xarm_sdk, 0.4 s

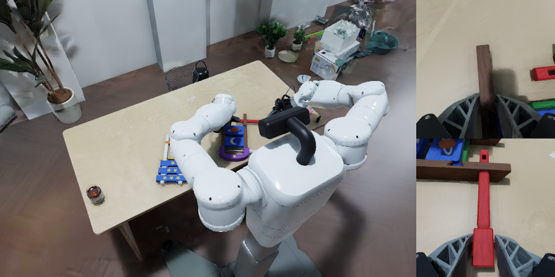R 460 -331 26, 33 56 -76, 88 -47 3, 22. L 544 -117 26, 38 -25 -89, -55 -83 0, 16. Camera -277 364 1099, 56 -27 -78, -43 -90 0
right.set_servo_cartesian([459.8, -331.1, 26.1, 177.5, -40.4, 63.8])
right.set_gripper_position(235)
left.set_servo_cartesian([543.9, -116.8, 25.7, -179.9, -27.4, -33.7])
left.set_gripper_position(177)

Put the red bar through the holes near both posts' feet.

right.set_servo_cartesian([466.6, -318.6, 27.7, 177.5, -40.7, 63.9])
right.set_gripper_position(166)
left.set_servo_cartesian([544.0, -116.7, 25.7, -180.0, -27.4, -33.6])
left.set_gripper_position(0)
